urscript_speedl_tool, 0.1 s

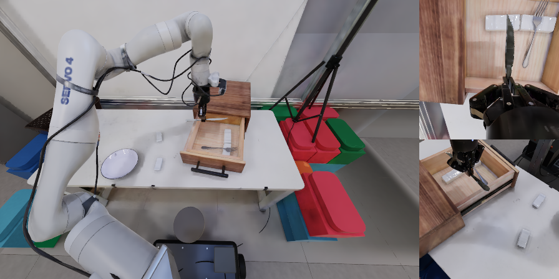R -38 476 530, 1 100 0, -9 0 -100, 10. Camera 649, -1 77 63, 100 1 0

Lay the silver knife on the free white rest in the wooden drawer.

speedl(in_tool([0.057, 0.003, 0.016, 0.00, 0.00, 0.00]), a=5)
rq_move(255)
